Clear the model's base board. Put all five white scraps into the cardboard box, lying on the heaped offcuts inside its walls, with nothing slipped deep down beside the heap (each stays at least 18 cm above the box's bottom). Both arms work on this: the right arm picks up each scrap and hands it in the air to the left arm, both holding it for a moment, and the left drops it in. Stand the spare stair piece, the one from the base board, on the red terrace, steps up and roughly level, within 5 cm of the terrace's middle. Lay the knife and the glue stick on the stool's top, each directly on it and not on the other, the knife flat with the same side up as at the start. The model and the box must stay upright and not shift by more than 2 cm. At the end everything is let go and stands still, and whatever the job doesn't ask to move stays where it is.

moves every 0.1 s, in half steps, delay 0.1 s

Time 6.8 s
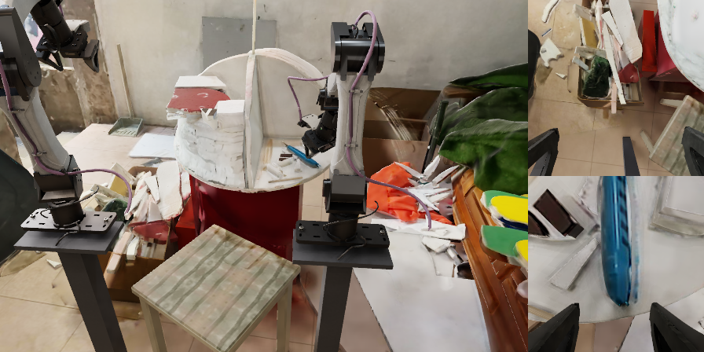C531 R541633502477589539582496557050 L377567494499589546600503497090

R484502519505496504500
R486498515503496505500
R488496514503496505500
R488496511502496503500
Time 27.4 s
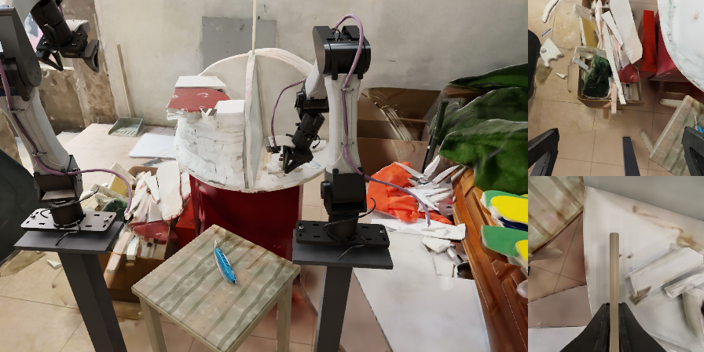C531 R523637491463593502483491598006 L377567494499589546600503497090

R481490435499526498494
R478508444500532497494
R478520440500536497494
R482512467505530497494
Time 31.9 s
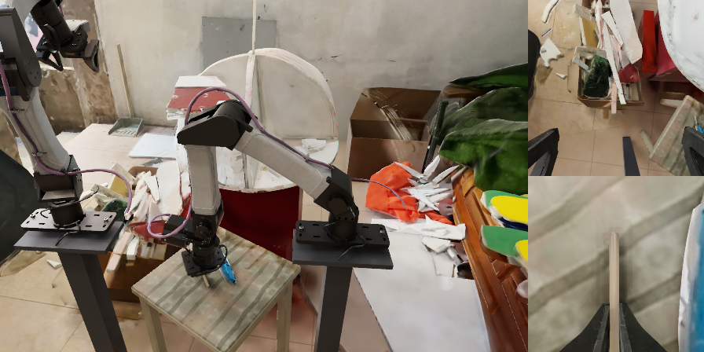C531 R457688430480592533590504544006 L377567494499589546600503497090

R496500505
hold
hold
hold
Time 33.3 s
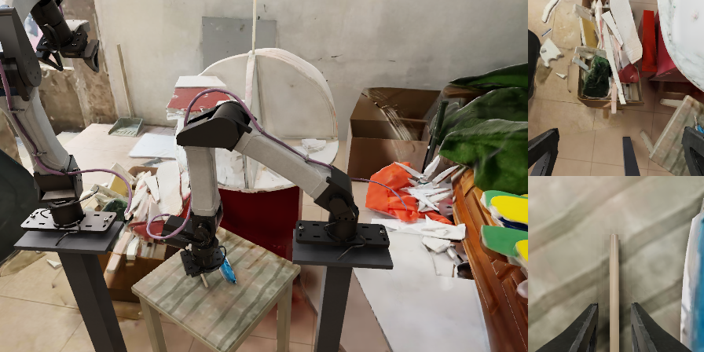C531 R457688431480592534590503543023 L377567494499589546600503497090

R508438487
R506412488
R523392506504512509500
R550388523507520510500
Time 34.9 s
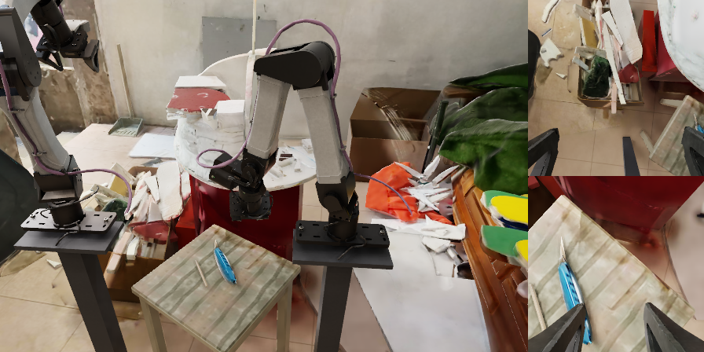C531 R488652447490587548599505512042 L377567494499589546600503497090

R564452553510516500500
R547460543510510500500
R541462545509508499506
R547462550508508497506
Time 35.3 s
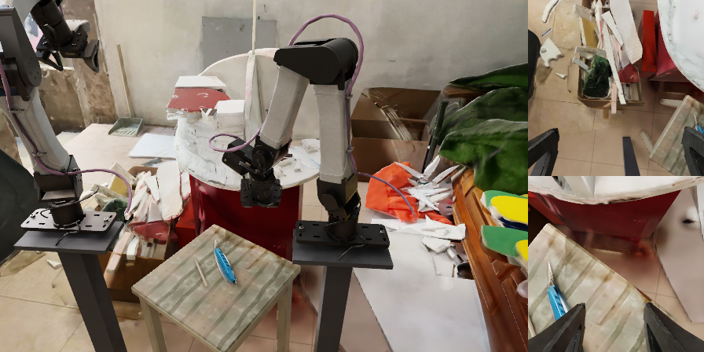C531 R495647454493585552600506504044 L377567494499589546600503497090

R555456561509512499500
R540462547507508500500
R529464548507504500507
R527462557507504500507
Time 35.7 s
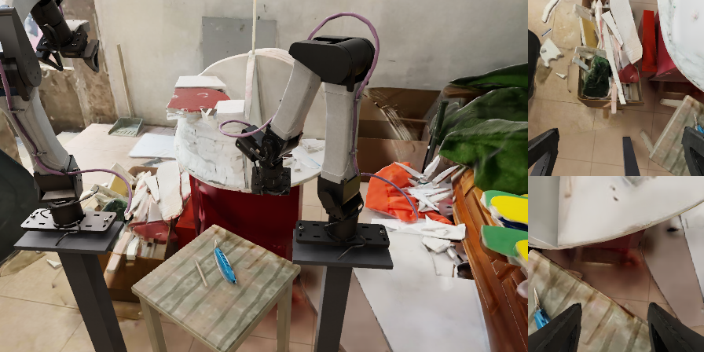C531 R503643462499584554600503497051 L377567494499589546600503497090

R527452574510508503500
R515454563509504506500
R507456563509502506507
R508456568508504504507
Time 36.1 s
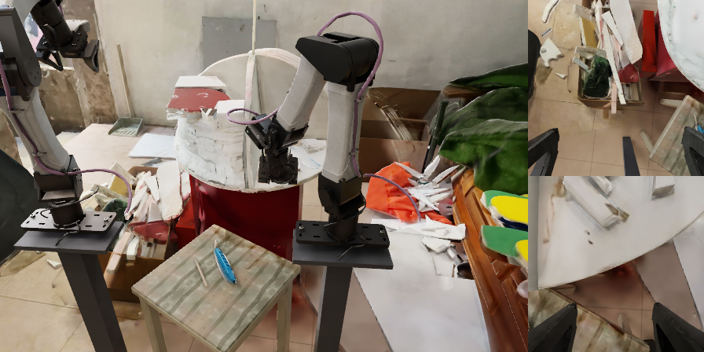C531 R507639472503582557600502491057 L377567494499589546600503497090

R514452583510508503500
R508462568510504503500
R507472563506504501500
R510476566504506499500
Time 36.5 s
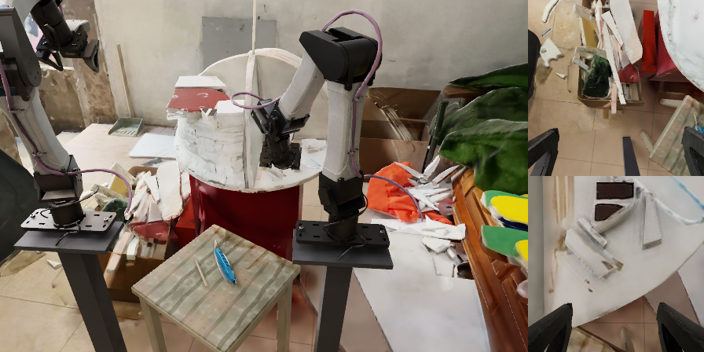C531 R509634483506580560599503486060 L377567494499589546600503497090

R511470585506508501500
R506470569507506503500
R508480560507504503500
R507488551504504502500
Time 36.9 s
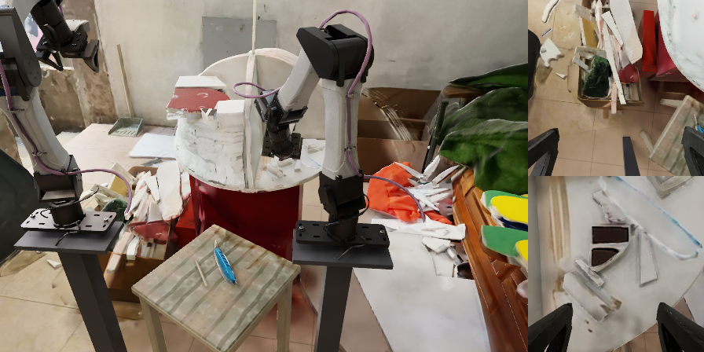C531 R511631494510579561598502482060 L377567494499589546600503497090

R507492556
R503488554504504502500
R502486548507502503500
R501488536505502504500
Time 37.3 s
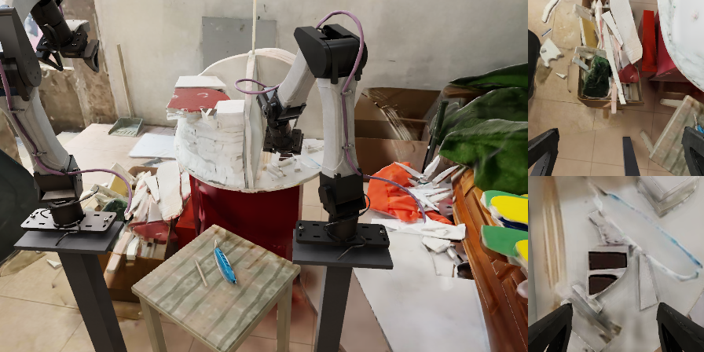C531 R512631501512579561598501479060 L377567494499589546600503497090

R503492529505502504500
R503492529505500504500
R502494530505500504500
R500494532505500504500
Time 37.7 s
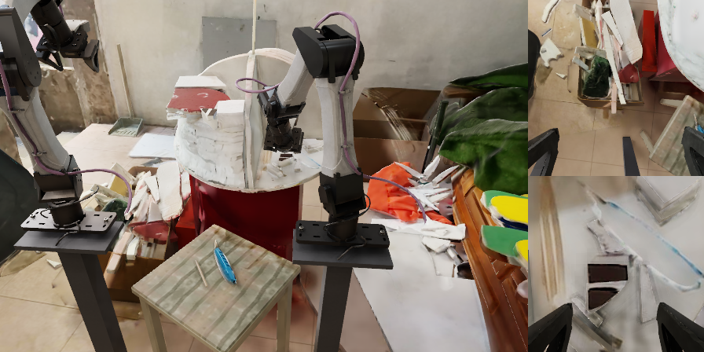C531 R513632503513579560598500478060 L377567494499589546600503497090

R498492533506500505500
R496490529506498505500
R496488525507498507500
R495488521509498506500
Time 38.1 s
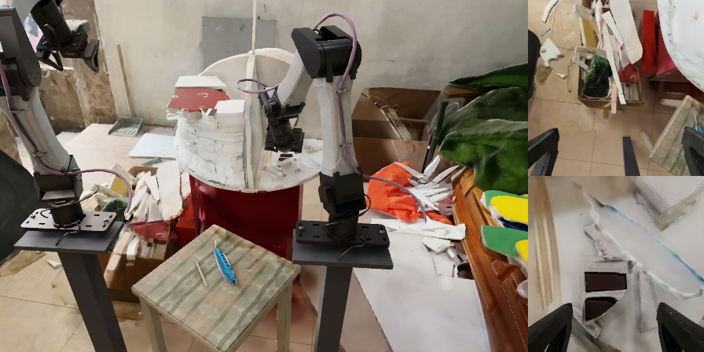C531 R513633505514579559597500478060 L377567494499589546600503497090

R495486521509498506500
R495486521509500506500
R495488518507500507500
R494488516506500505500
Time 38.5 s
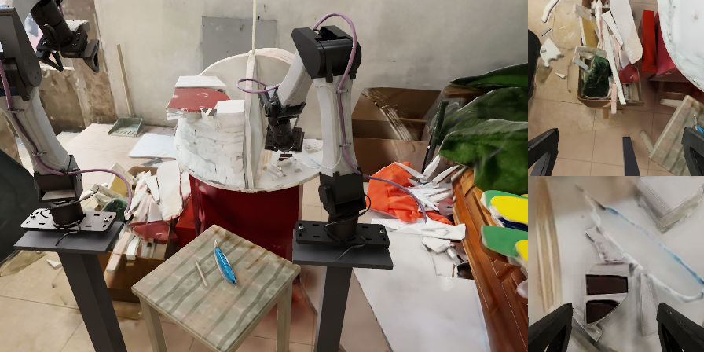C531 R513633506513579560598501478060 L377567494499589546600503497090

R495490513505500504500
R497492510
R498496504
hold
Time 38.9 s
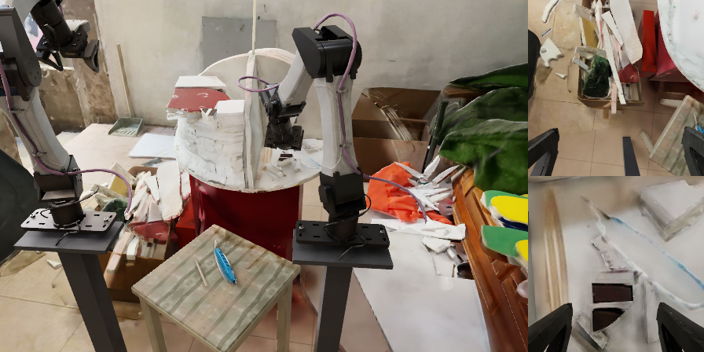C531 R513632508511577562598503478060 L377567494499589546600503497090

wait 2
R502510503
R503520508
R504530509
R502530510
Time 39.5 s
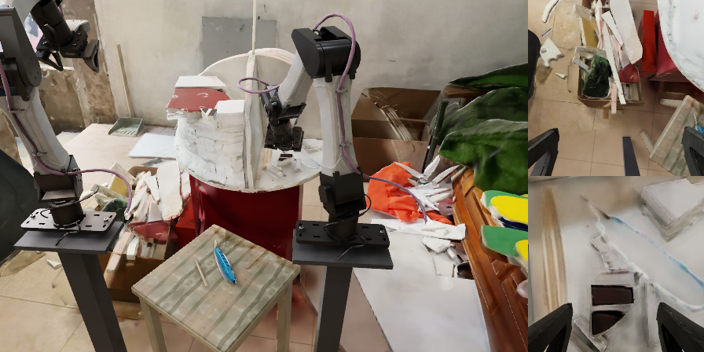C531 R513635508512578562597503478060 L377567494499589546600503497090

R500518510
R499512508
R497510507
R497514507
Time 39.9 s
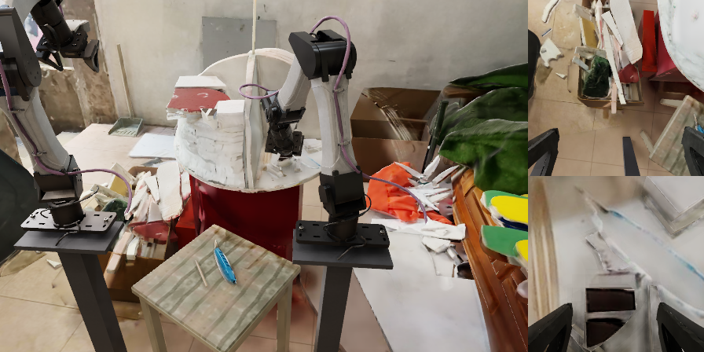C531 R513637509512578562597503478060 L377567494499589546600503497090

R499518506
R498518504
R498514504
R500508503
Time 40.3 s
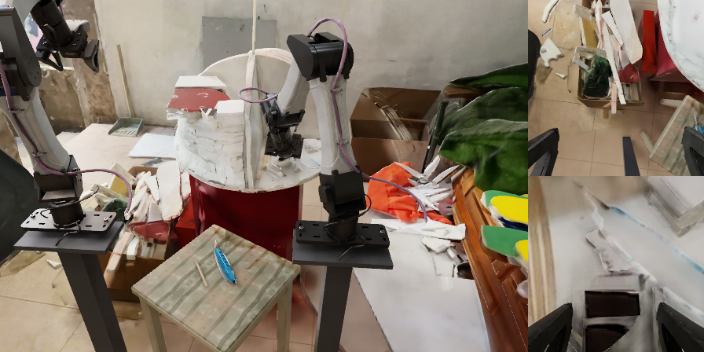C531 R513640510512578562597503478060 L377567494499589546600503497090

hold
hold
hold
hold
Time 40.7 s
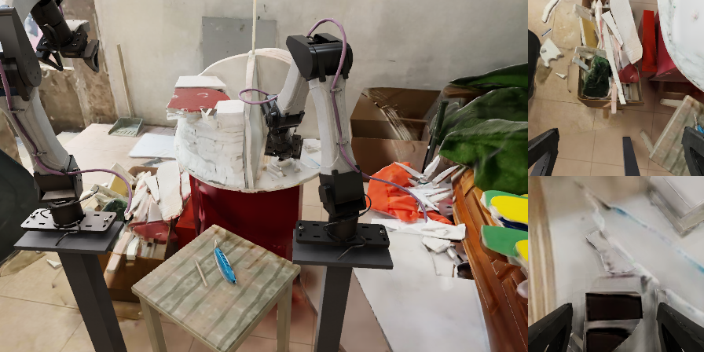C531 R513640510512577562597503478060 L377567494499589546600503497090

hold
R500502497500500500460
R500502497500500500460
R500502497500500500460
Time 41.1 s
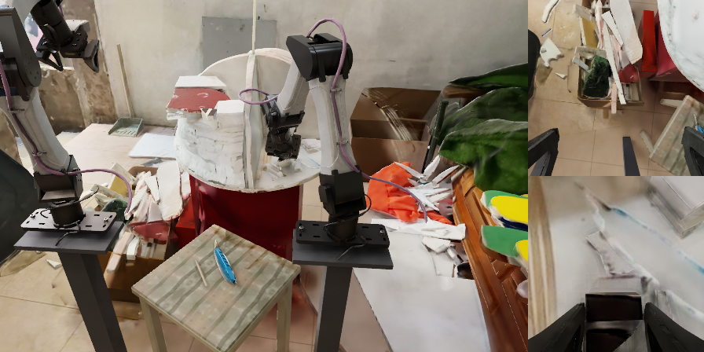C531 R513640511512577563597503478042 L377567494499589546600503497090

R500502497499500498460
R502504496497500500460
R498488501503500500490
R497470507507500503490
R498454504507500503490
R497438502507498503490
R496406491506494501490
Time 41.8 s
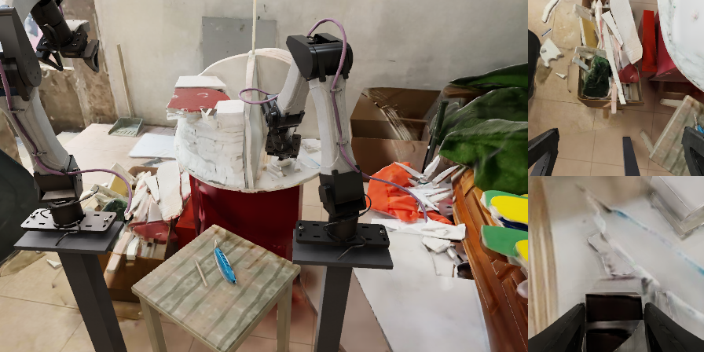C531 R513639511511577563598504478042 L377567494499589546600503497090

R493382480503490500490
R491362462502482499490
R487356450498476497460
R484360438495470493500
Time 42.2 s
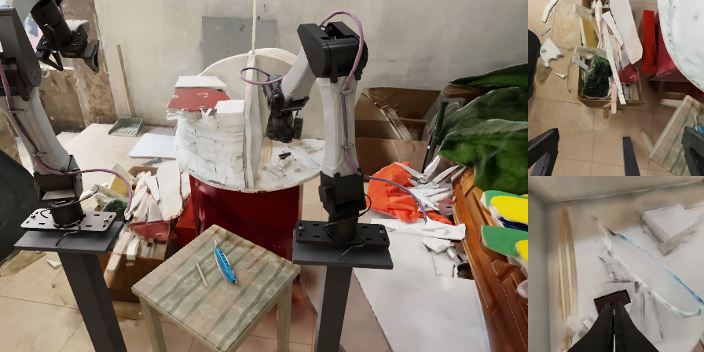C531 R513620508507574566599505484000 L377567494499589546600503497090

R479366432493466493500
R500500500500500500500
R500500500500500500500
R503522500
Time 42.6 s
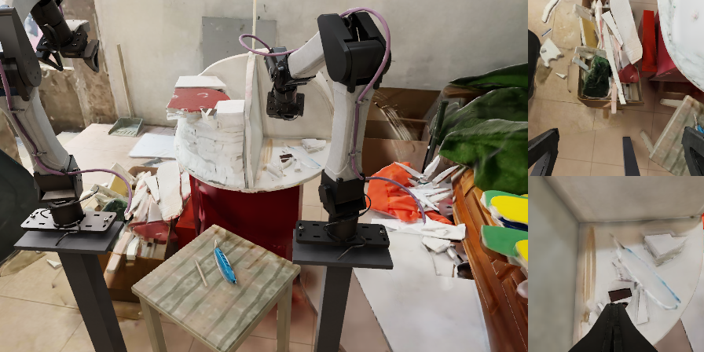C531 R512610505502574567600504492000 L377567494499589546600503497090

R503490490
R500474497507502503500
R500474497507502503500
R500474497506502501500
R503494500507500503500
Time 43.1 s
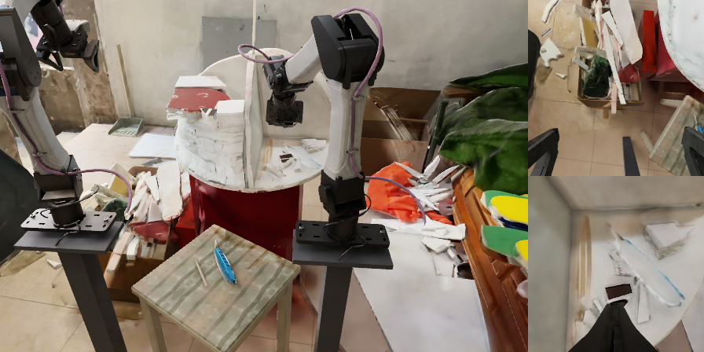C531 R512611504503575566600504492000 L377567494499589546600503497090

R505518504506498501500
R508554504510488498530
R510572503514478495530
R505564507515476494520
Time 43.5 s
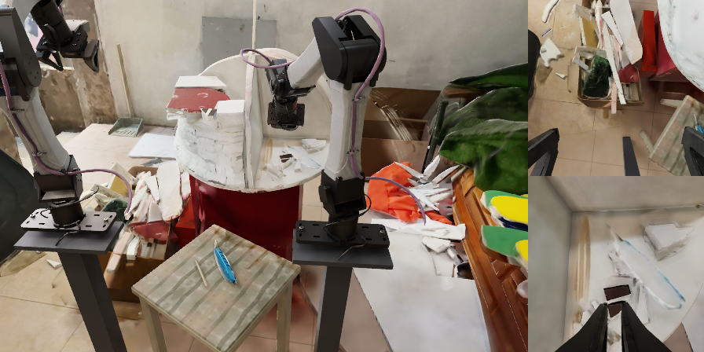C531 R514617502501573568600503495029 L377567494499589546600503497090

R495548518519474496532
R488530528522474500531
R489528527522476500516
R492528520517480500500
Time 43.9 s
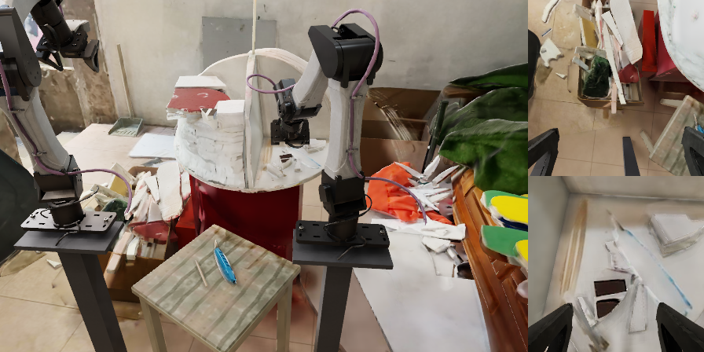C531 R516626503495569572600501506060 L377567494499589546600503497090

R491520516514484500500
R490510521513488501500
R490506524508490501500
R492510523506494501500
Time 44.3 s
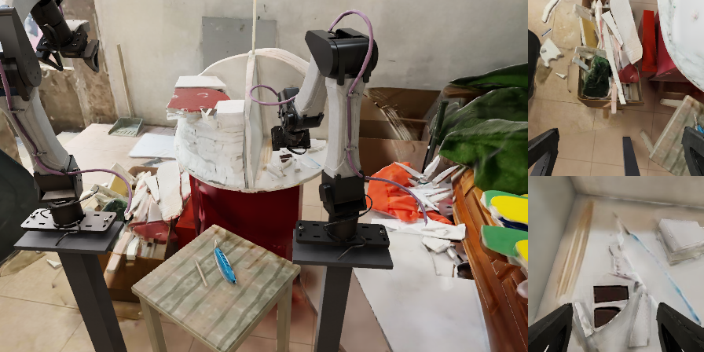C531 R517629505492565575599500511060 L377567494499589546600503497090

R493514522503494500500
R494510526504496502500
R494504526504496502500
R492498523507496503500
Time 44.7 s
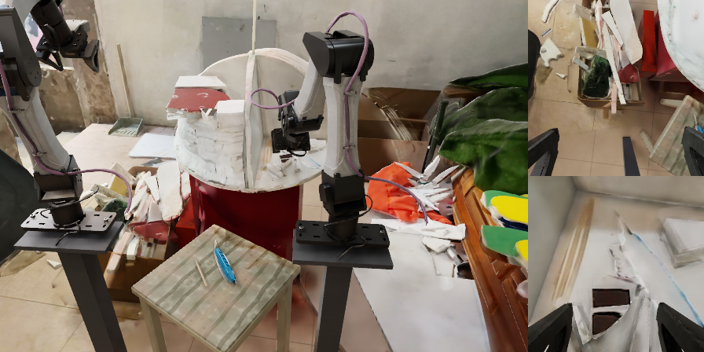C531 R517631506491566575599499512060 L377567494499589546600503497090

R493496517506496501500
R493500515
R494502512
R494502512
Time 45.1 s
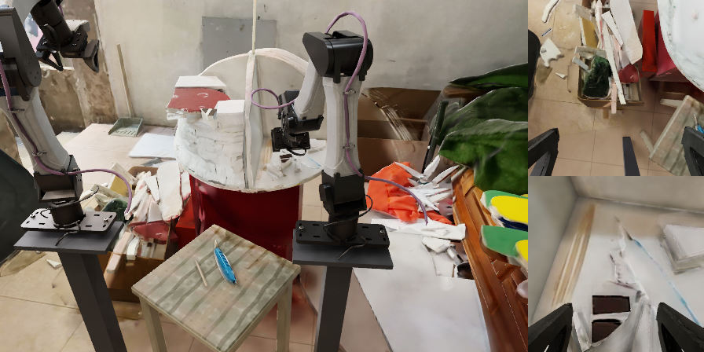C531 R517631507490564576599499513060 L377567494499589546600503497090

R494502509
R497498507
R498498504
hold
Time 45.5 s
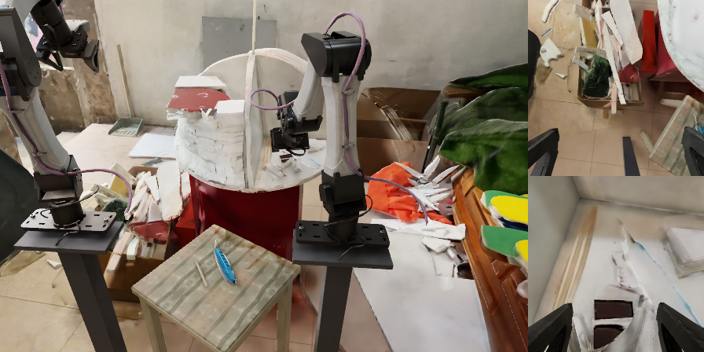C531 R516631508489564576599500514060 L377567494499589546600503497090

hold
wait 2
R500512500
R501522502498502501500
R501530502
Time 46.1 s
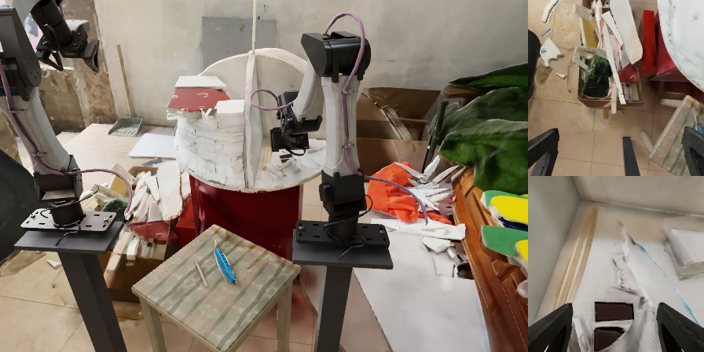C531 R516633508489564576599500514060 L377567494499589546600503497090

R501528502
R500516503
R500512503
R501512502
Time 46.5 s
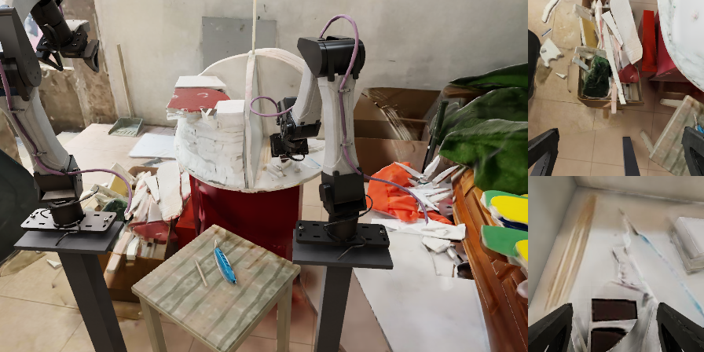C531 R516637509490564576599499514060 L377567494499589546600503497090

R501516502
R502518499
R502518499
R502514499
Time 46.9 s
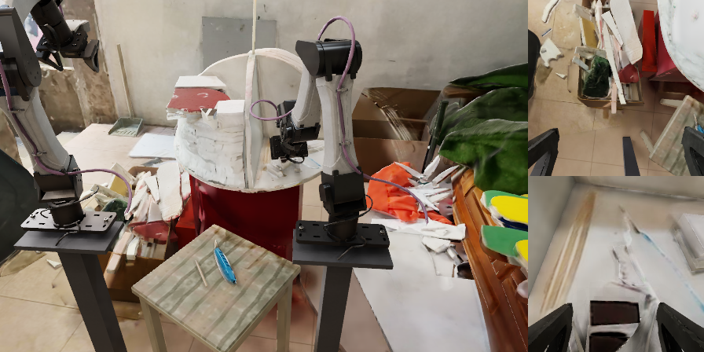C531 R516639509490564576599500514060 L377567494499589546600503497090

R500508497
R500504497
R502502496
R501504494
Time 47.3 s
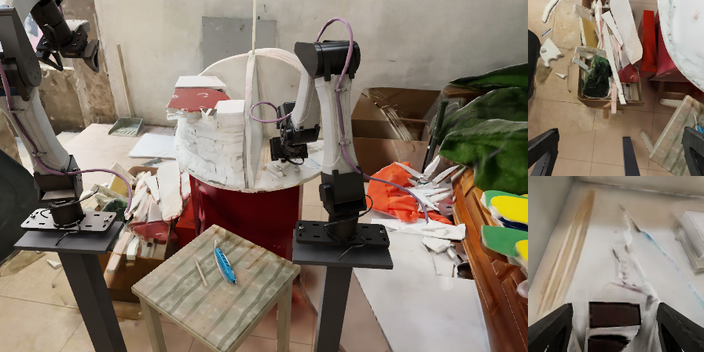C531 R516640510490564576599500514060 L377567494499589546600503497090

R501504494
R501504494
R501506494
R501506494
R501506494
R501506494
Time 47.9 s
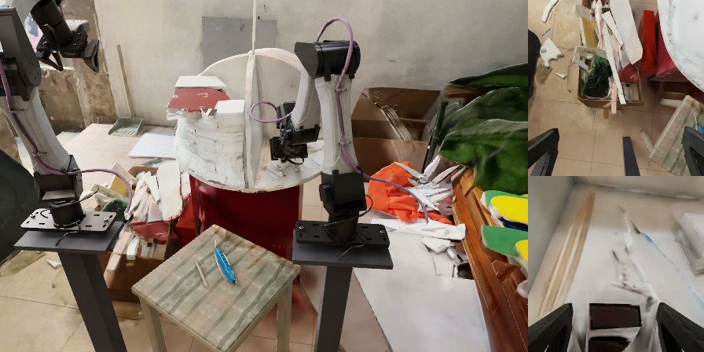C531 R516640510489563577599500514060 L377567494499589546600503497090

R502504496
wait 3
R500508497
R502514496496500498500
R502514496
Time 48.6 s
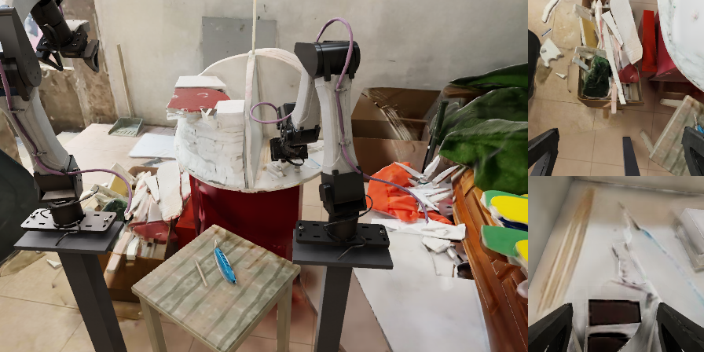C531 R516641509490564576599500513060 L377567494499589546600503497090

R500514497
R502514499496500498500
R502512499
R500506500
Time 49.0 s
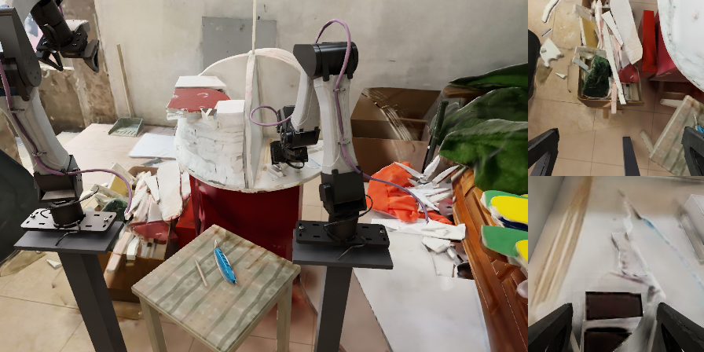C531 R516643508490566574599500513060 L377567494499589546600503497090

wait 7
R500498503
R500498503
R500498503
hold
hold
hold
hold
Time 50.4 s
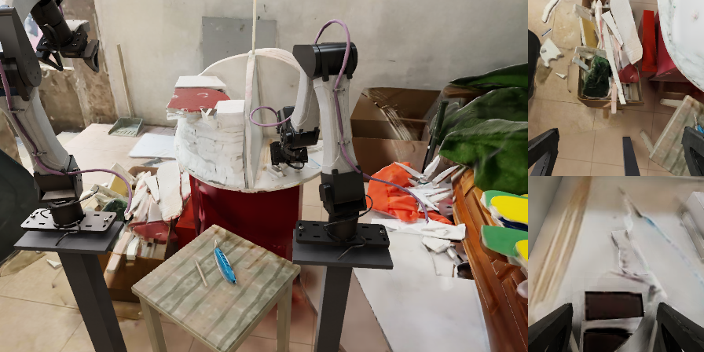C531 R516643509490566575599500513060 L377567494499589546600503497090

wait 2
R500500503
R500498507
R499500506500500500460
R500500503500500500460
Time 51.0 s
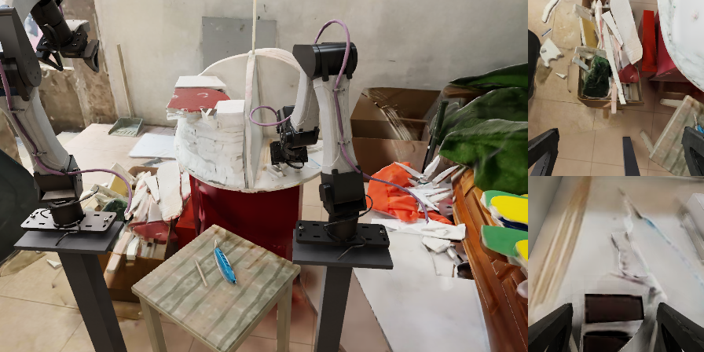C531 R516643509490566575599499513042 L377567494499589546600503497090

R502502499500500500460
R500502497500500500460
R499502498500500500460
R500486503504500502490
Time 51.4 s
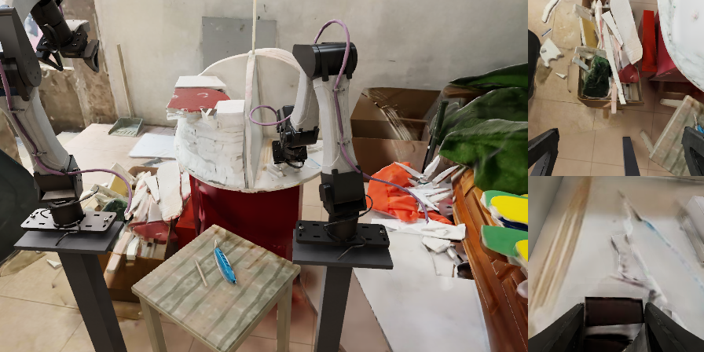C531 R516643510491566575599499513042 L377567494499589546600503497090

R499470508510500503490
R497452507508500501490
R495436503507500503490
R493402493508498501490
R490380485508496501490
R485366469506494501490
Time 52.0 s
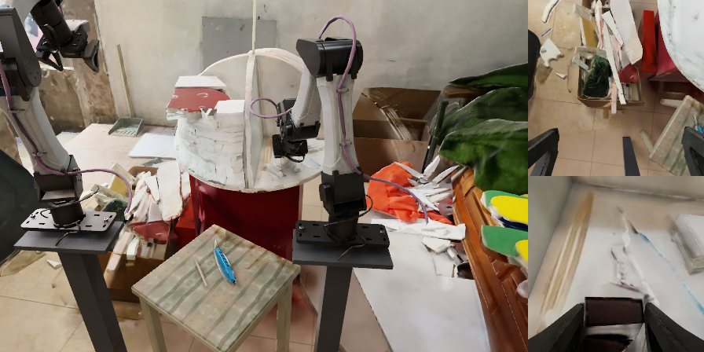C531 R516632510490563577599500513042 L377567494499589546600503497090

R477368450502492499490
R474374438498490497490
R473376433494490495490
R475380432494490495490
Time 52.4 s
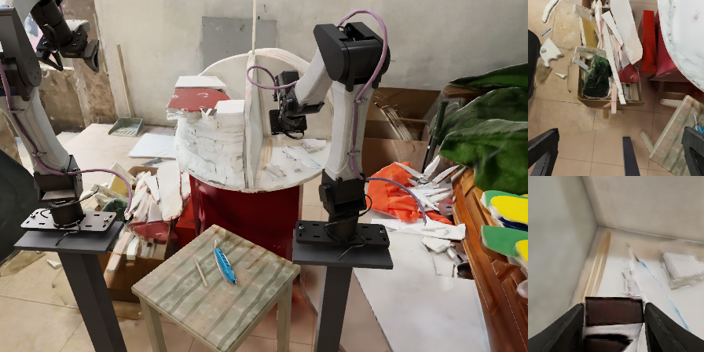C531 R512610503485560579598500519042 L377567494499589546600503497090

R474384431493490493490
R465388432493488493490
R456390438493488493490
R438400453493488493490
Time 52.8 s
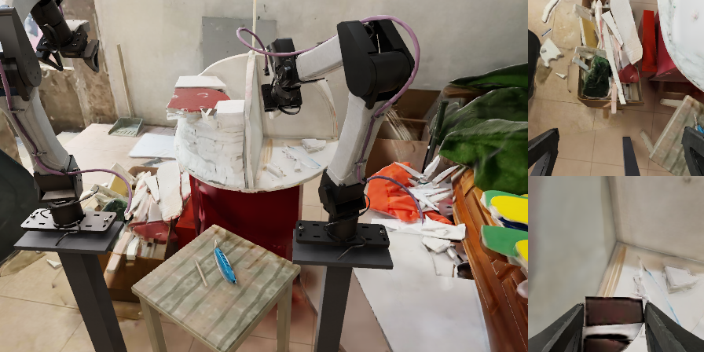C531 R504590496480560578596498527042 L377567494499589546600503497090

R424410468493490493490
R423438488493492493490
R427470504493496493490
R436490510493498493490
